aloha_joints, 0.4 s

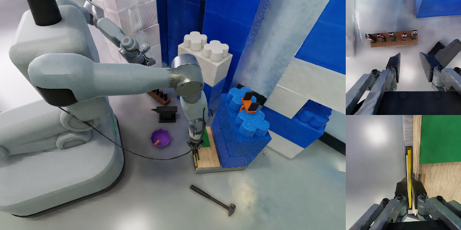R joints 22 80 -133 68 86 -28 -16, 437 -259 63, -5 -21 -98, 96 -27 1, 9. L joints 27 -24 40 -131 -121 0 -80, 341 247 275, 34 14 -93, 38 -93 0, 33. Camera 160 -642 1022, 21 58 -79, 94 -35 0
[0.468, -0.422, 0.698, -2.279, -2.115, -0.007, -1.395, 0.33, 0.382, 1.389, -2.321, 1.193, 1.496, -0.482, -0.278, 0.08]

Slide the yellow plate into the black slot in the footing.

[0.468, -0.422, 0.698, -2.279, -2.115, -0.007, -1.395, 0.33, 0.540, 1.331, -2.301, 1.376, 1.523, -0.528, -0.209, 0.51]
